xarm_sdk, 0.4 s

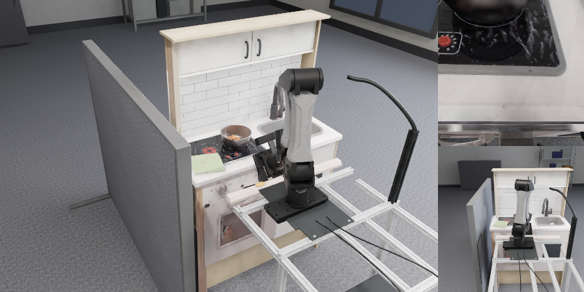R 234 -64 -59, 76 -4 -65, 0 -100 6, 58. Camera -691 665 801, 74 -42 -53, -49 -87 1
arm.set_servo_cartesian([234.2, -63.6, -58.7, 174.8, -49.1, 3.9])
arm.set_gripper_position(667)

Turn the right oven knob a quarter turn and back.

arm.set_servo_cartesian([236.3, -64.8, -57.4, 174.9, -49.6, 4.4])
arm.set_gripper_position(707)
